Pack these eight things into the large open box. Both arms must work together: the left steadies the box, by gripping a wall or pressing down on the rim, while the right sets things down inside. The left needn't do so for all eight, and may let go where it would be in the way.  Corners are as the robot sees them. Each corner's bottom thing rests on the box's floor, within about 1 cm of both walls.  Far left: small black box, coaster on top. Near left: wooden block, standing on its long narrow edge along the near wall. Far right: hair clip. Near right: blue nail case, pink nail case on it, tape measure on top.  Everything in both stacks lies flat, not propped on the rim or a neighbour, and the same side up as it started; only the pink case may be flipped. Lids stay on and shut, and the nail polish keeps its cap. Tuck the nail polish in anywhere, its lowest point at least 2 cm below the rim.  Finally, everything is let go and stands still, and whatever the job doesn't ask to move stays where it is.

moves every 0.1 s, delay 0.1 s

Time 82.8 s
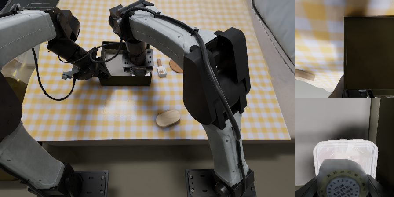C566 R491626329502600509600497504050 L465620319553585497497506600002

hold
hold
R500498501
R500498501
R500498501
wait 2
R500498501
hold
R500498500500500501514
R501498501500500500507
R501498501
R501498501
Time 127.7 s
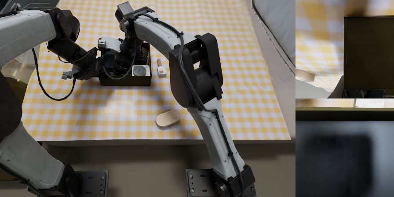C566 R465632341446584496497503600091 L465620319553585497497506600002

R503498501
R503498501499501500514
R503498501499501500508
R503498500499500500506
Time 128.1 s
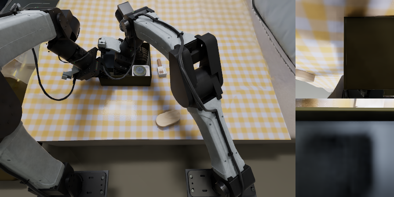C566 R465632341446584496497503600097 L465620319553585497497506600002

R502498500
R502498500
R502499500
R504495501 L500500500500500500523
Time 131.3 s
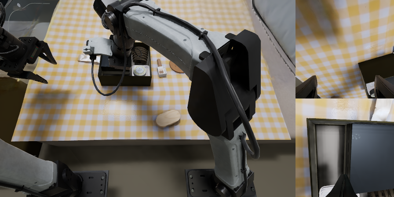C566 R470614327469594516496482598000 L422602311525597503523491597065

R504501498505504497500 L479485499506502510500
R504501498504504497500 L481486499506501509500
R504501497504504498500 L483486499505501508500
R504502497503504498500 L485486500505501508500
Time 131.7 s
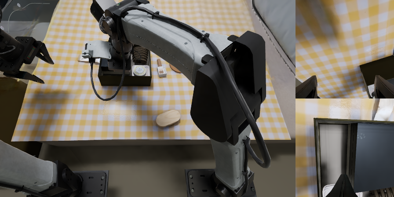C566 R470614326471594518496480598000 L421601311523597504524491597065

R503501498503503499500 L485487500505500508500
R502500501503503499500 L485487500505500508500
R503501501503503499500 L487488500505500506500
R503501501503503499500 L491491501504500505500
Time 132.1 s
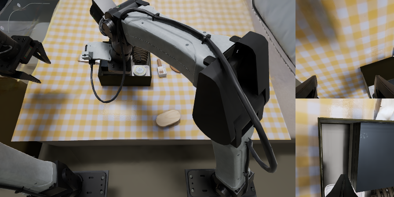C566 R470614325471594518497480598000 L418599311519598506525489596065

R503501501503503499500 L495497502
R502500501502503499500 L498501502
R501499502 L500502503
L500502503
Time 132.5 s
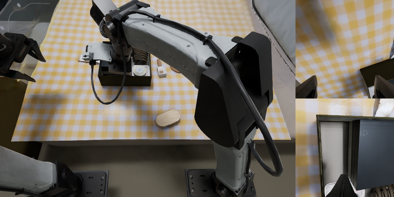C566 R471614325472594521499478597000 L417597310516598507525489596065

L500502503
L500502503
L500502503
L501502502
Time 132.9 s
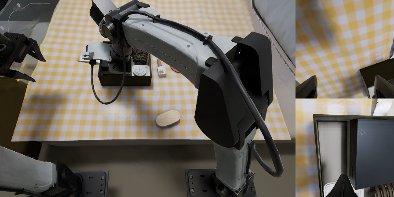C566 R471615325472594522499477597000 L417597311516598508525488596065

L501502502
L501502501
L501502500
L501502499
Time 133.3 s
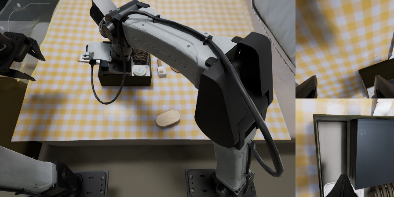C566 R471615325472594522499477597000 L417597311516598509525487596065

L501502499
L501502499
L501502499
L501501499
hold
L501501499
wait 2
R498510501501500499500
R496520502503500498500
R495529505503500498500
R493531509504500499500
R492527512504500500500
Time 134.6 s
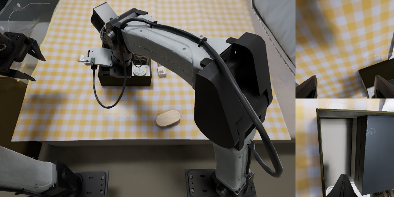C566 R471620324473594522499477597000 L417598311516598509525487596065

R494527512
R495524509
R497524506
R499524505499500497500
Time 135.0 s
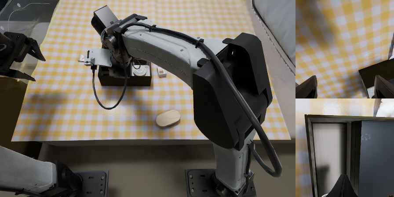C566 R469620327471592526500473596000 L417598311516598509525487596065

R500524503498500496500
R500524503498500496500
R500524503498500496500
R500523507498500497500
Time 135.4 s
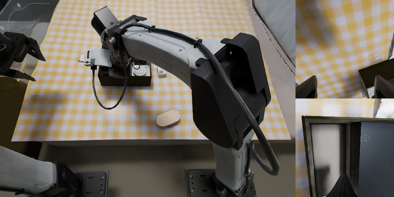C566 R470623327472593525499474597000 L417598311516598509525487596065

R499517510
R498507515
R496499519
R496496520
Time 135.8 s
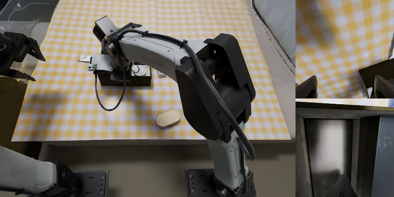C566 R469630328475594523498476597000 L417598311516598509525487596065

R499495519
R502495517
R503496515
R503496514
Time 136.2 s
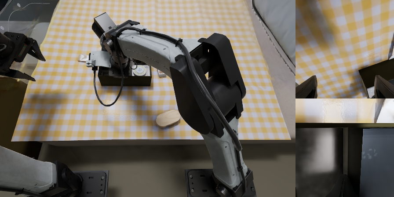C566 R467629333474593525499474596000 L417598311516598509525487596065

R503497514
R504497511
R504497507
R504496504
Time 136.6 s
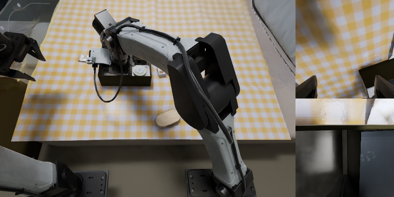C566 R467630335474593525499473596000 L417598311516598509525487596065

R504496504
R504496504
R504496504
R503497503
R502499501
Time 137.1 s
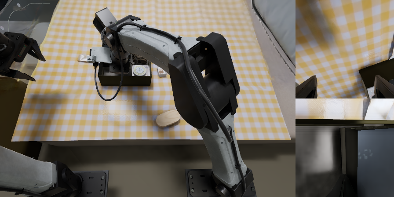C566 R468629336474593525499474597000 L417598311516598509525488596065

hold
hold
hold
hold
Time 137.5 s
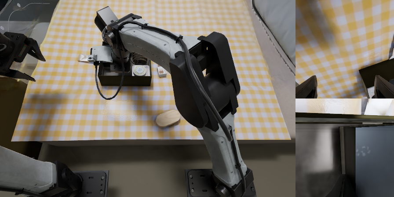C566 R468629336474593524498474597000 L417598311516598508525488596065

R499498495
R500496491
R500487487
R500478484
R502466485
R502453488
R502431493503500502500
R503414496505500503500
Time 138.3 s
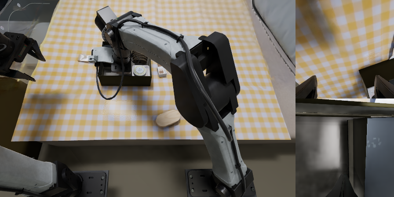C566 R470625334476595521498478597000 L417598311516598508525488596065

R504429494504500503514
R512446490500506502507
R520463490496512501500
R525471494494519503500
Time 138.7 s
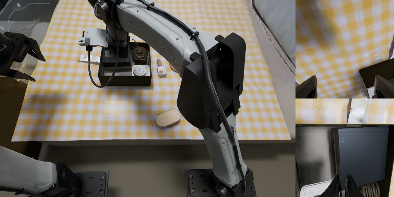C566 R470610335475594523500476597005 L417598311516598508525488596065

R527473499495524505500
R528476500495527505507
R527474500495528506507
R527473499495528506509
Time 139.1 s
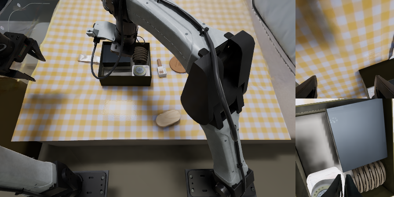C566 R478609337478595522523483596011 L417598311516598508525488596065

R528472500496529506505
R528471500496529507507
R527469500497529507505
R526469500497529507507
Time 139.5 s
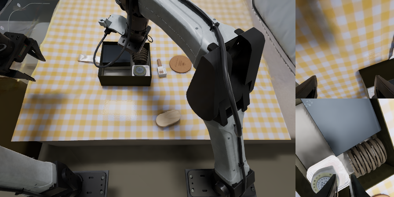C566 R486608340482596520548491587019 L417598311516598508525488596065

R525470500497529507505
R524471500497529507516
R522472500497529507514
R521475499497529507508
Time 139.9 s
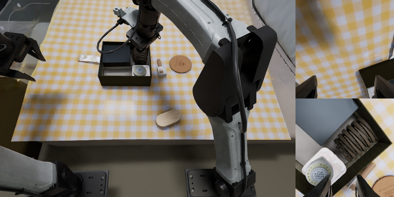C566 R494607342484597519570498572037 L417598311516598508525488596065

R519478499497528507500
R517482498496529506500
R516484498496529506500
R520495499497526506500
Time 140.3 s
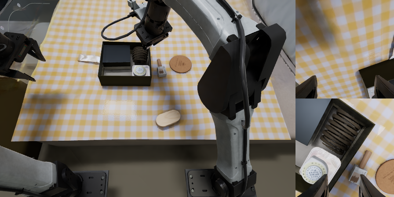C566 R500606344485597517586504551037 L417598311516598508525488596065

R524508501498522506500
R527516501499519506500
R519514505503516506500
R508507508507513506500
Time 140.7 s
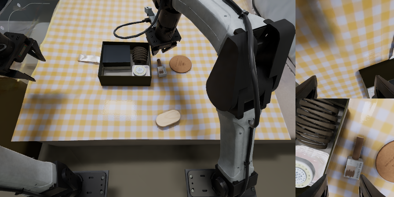C566 R510617343487599510594509532037 L417598311516598508525488596065

R500501509509510506500
R498497508509509506500
R500494507508508505500
R501491506508507504500
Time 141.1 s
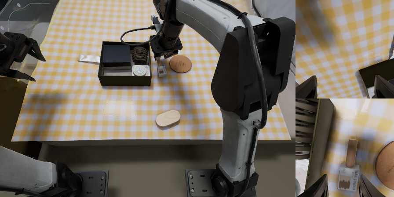C566 R511624344485598512596511526037 L417598311516598508525488596065

R501489505507506504500
R501489504507505503500
R501489503506505503500
R502489502506505503500
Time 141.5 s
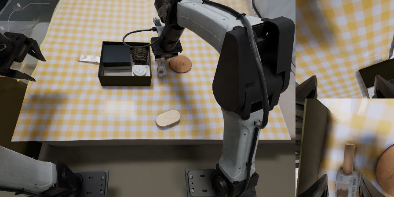C566 R512626345484598514597512523037 L417598311516598508525488596065

R502489502505505503500
R502487501505505503500
R500484501505504502500
R500484500505503502500
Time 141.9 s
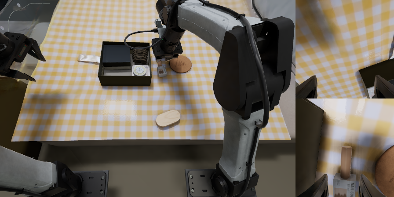C566 R512628345484598515597513521037 L417598311516598508525488596065

R500484499505503502500
R500484499505502502500
R500483499505502502500
R499483501505502502500
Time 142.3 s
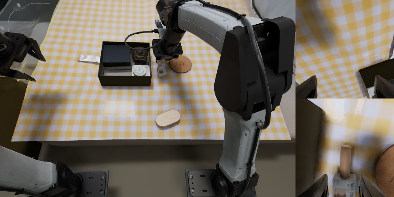C566 R512627345483597516597513520037 L417598311516598508525488596065

R499487502504502501500
R499495501
R500503499
R500505498
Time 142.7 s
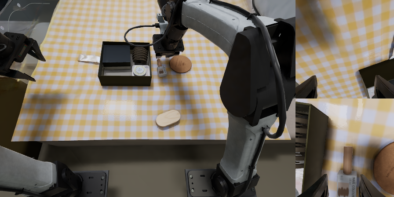C566 R512623346482596521597514519037 L417598311516598508525488596065

R500504498
R500503499
R500503500
R501502500
R501502500
R500502500
R500502500
R501502500
R501502500
R501502500
R500502500
hold
R500502500
R501502500
R500511502499500501500
R500520503
R499520503
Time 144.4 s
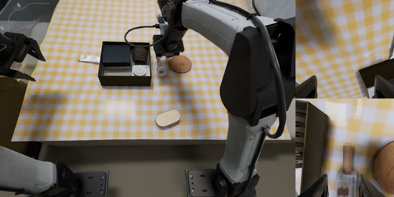C566 R512623346482596521597514518037 L417598311516598508525488596065

R499525502
R498526502499500502500
R498525502
R498523503
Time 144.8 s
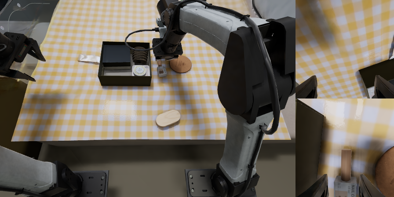C566 R512629346482596520597514518037 L417598311516598508525488596065

R498519503
R498517503
R498517501
R498518501
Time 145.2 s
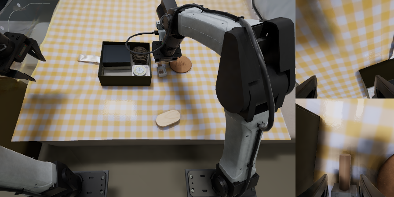C566 R512632347482596521597514518037 L417598311516598508525488596065

R498519500
R498517500
R499514499
R499511499
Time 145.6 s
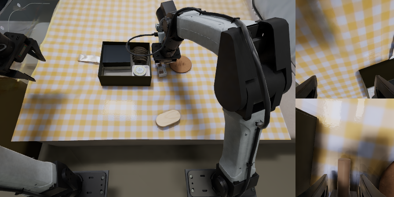C566 R512634348482596521597514518037 L417598311516598508525488596065

R499510498
R499510498
R499510498
R499509498
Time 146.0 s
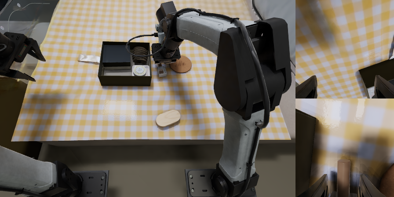C566 R512635347482596521597514518037 L417598311516598508525488596065

R499506498
R499502499
hold
hold
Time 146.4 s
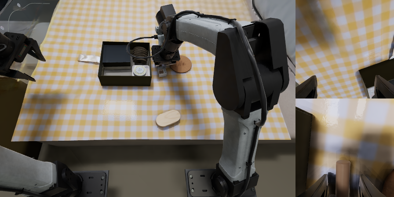C566 R512637347481596520597515518037 L417598311516598508525488596065

R499500500499500501470
R499500500499500501470
R500500500500500501485
R500500500500500500494
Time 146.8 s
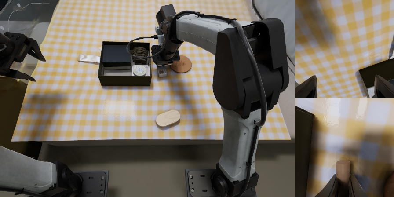C566 R511637347481596519597516519014 L417598311516598508525488596065

R500500500500500500494
R500500500500500500494
R500488500
R501477500
R500457500
R500437502
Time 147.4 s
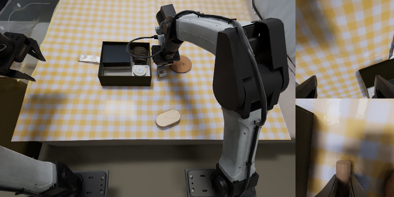C566 R511635347481597518597516518015 L417598311516598508525488596065

R496423502
R495418496
R491428488500493499490
R487440481500486497490
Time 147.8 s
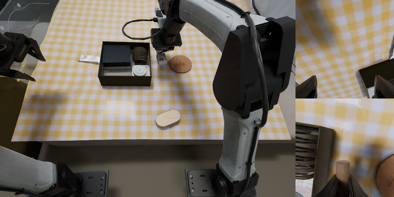C566 R510615351479595522597517519015 L417598311516598508525488596065

R482456477500479496490
R474467474500474495490
R467477474500471494490
R464484475500471494490
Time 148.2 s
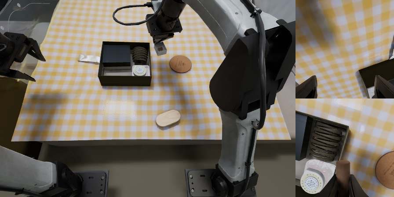C566 R503604348478595521592513537015 L417598311516598508525488596065

R466490477501471495490
R470492478502471496490
R474493481504471497490
R475492484505471498490
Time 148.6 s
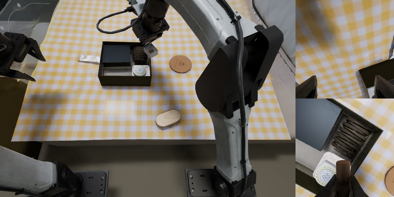C566 R494604343477596516580510559015 L417598311516598508525488596066

R473493485506470499490
R471495486506470499490
R468497485506470500490
R467498486507470500490
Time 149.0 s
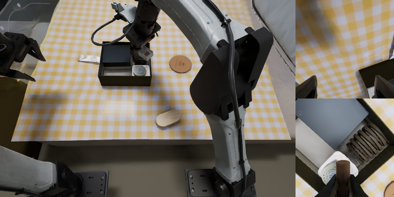C566 R487605339475596513562506578015 L417598311516598508525488596066

R466498486507470500490
R465497487508470501490
R464497489508470502490
R464496489508470502490
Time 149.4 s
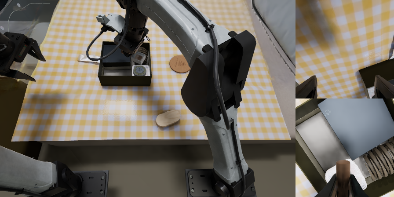C566 R478609335473596508540503592015 L417598311516598508525488596066

R472493493507477503490
R476493491507479502490
R479493491506481502490
R478493492506482502490
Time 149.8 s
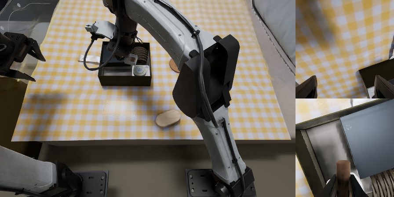C566 R472610333471595507522500598015 L417598311516598508525488596066

R478493492505484502490
R481492492504486502490
R483491491504487502490
R485491491503488501490
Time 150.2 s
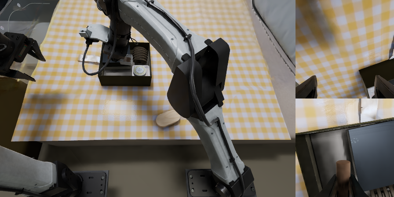C566 R468611333469595507511496599015 L417598311516598508525488596066

R485492490503488501490
R485493489503488501490
R488494487501489500490
R491493489501491501490
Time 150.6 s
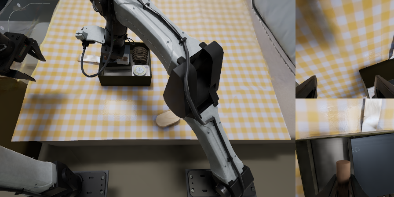C566 R465611332468595507504494600015 L417598311516598508525488596066

R493493490501493501490
R495492490500495500490
R496492490500495500490
R495490491501496501490
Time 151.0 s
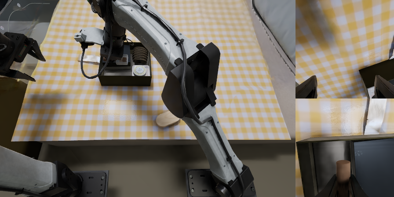C566 R464611332468595506501494600015 L417598311516598508525488596066

R496492491500496500490
R497493493
R499492496
R500496499
